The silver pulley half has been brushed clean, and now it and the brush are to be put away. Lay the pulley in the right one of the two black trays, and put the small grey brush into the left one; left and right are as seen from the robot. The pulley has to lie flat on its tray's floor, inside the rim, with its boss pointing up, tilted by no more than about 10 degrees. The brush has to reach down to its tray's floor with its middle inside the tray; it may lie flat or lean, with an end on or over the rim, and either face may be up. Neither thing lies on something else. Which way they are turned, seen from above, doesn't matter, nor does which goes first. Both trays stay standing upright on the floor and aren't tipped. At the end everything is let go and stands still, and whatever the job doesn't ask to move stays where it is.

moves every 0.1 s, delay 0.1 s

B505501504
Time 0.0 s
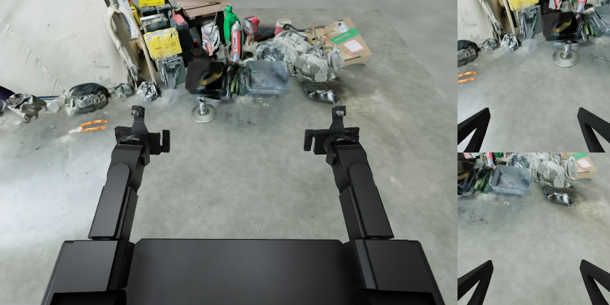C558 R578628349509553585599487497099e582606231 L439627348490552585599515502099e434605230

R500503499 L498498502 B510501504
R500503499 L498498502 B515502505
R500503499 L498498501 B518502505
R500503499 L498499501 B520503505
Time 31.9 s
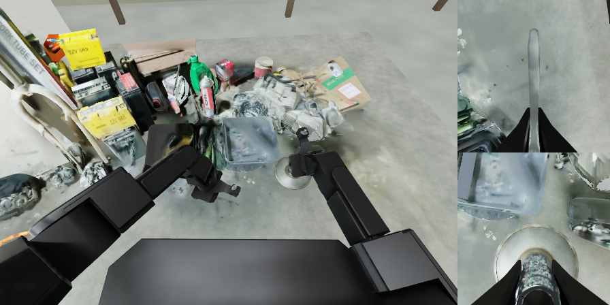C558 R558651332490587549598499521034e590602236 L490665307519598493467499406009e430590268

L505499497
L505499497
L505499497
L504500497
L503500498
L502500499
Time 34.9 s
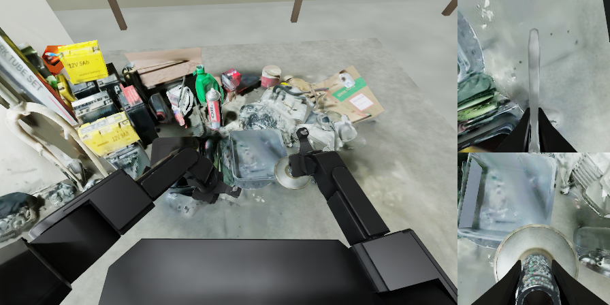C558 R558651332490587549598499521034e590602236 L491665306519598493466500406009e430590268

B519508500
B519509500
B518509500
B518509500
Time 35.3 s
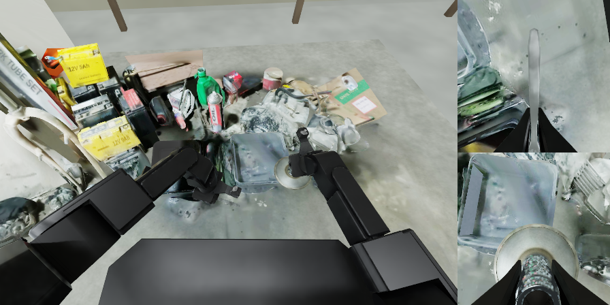C558 R558651332490587549598499521034e590602236 L491665306519598493466500406009e429590268

B518509500
B518508500
B518508500
B518508500
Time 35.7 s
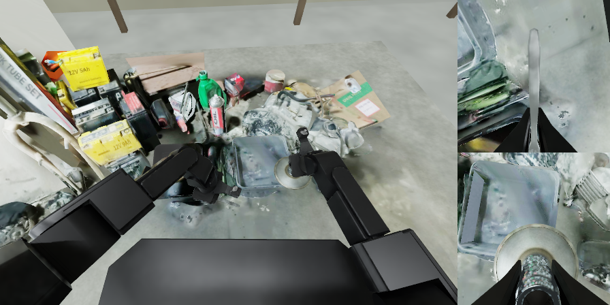C558 R558651332490587549598499521034e590602236 L491665306519598493466500406009e429590268

B518508500
B518509500
B518509500
B518509500
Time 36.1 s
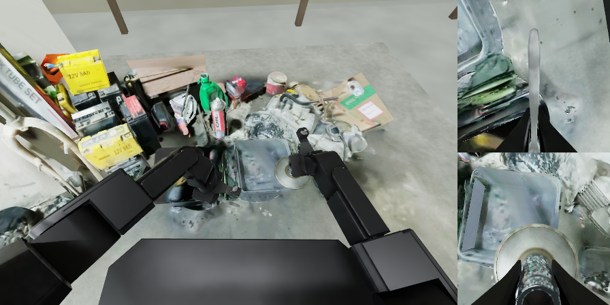C558 R558651332490587549598499521034e590602236 L491665306519598493466500406009e429590268

B518509500
B518508500
B518508500
B514506500
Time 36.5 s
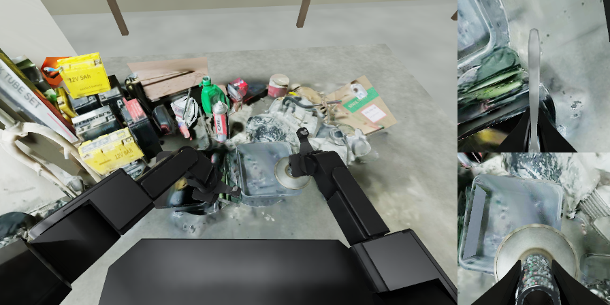C558 R558651332490587549598499521034e590602235 L491665306519598493466500406009e430590267

B510505500
B505503500
hold
hold
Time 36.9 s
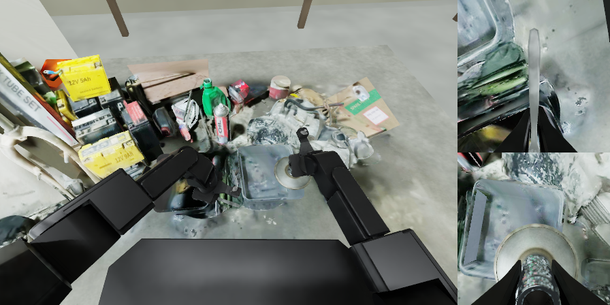C558 R558651332490587549598499521034e590602236 L491665306519598493466500406009e429590268

hold
R497501502 L495500503500496500492
R494502505 L491500506500491500492
R489504508 L485501509499485499492
R485505512 L480504507498482500492
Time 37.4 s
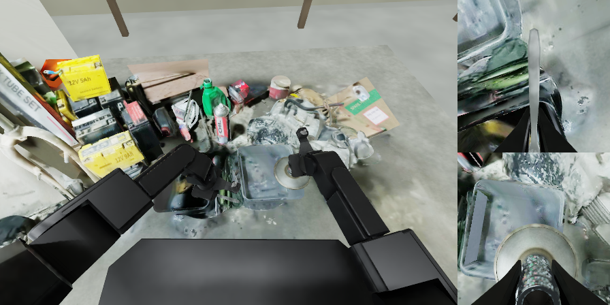C558 R557651332490587549598500521034e590602236 L491664309521598495473501404009e429591266

R486503516 L475505507498480501492
R486501517 L473506507498480501492
R486502517 L471507507498480501492
R485504515 L470507507498480501492
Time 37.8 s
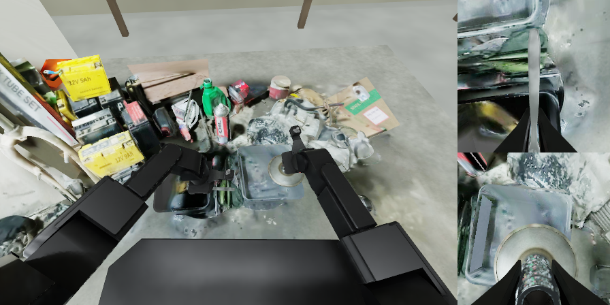C558 R553653336489586549598501520034e586603240 L485663314522597502499502400009e428594261

R486504514 L470508507498480501492
R486504515 L471508506497480501492
R487505516 L471509505497480501492
R486506516 L471510505497479501492
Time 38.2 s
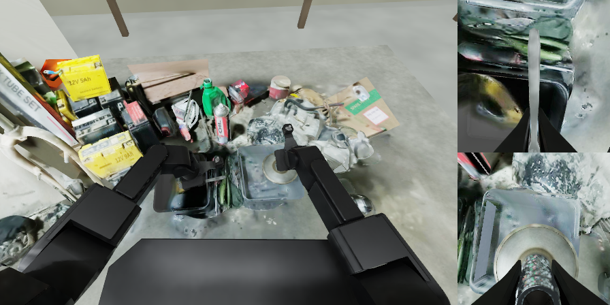C558 R548655339489587549598501520034e582603244 L478662320522597509526503403009e426595256

R487508514 L472511503496480501492
R488510512 L473511503496480501492
R492512510 L475511504497480500492
R494514509 L478512504497480500492
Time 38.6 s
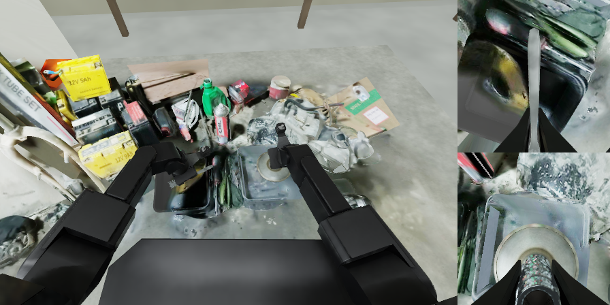C558 R544658343489586549598501520034e578603248 L468662326518597514551503414009e426597253

R496515507 L480514502496481499492
R497515505 L481515502496481499492
R497515505 L480520501496480500492
R497515506 L483523500496481499492
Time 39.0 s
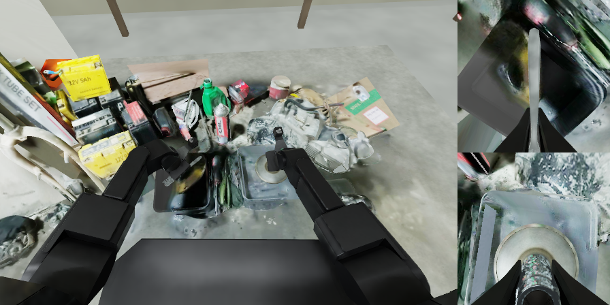C558 R543664343489586549598501520034e577603250 L460663331514597519573503431009e428598251

R497515506 L490532495496483499492
R497514506 L494538492496484500492
R497513505 L498544489495491500492
R497511505 L499543490496498500492
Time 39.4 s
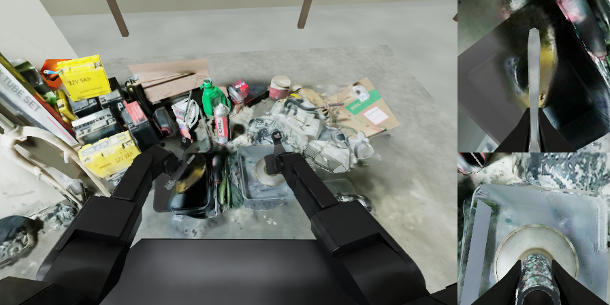C558 R543671343489586549598501520034e576602251 L458673332511597522586501450009e432599251

R497507506 L494540489495499502492
R497504507 L494527497496499502492
R497507507 L498520498497500501492
R496510507 L498518495497500501492
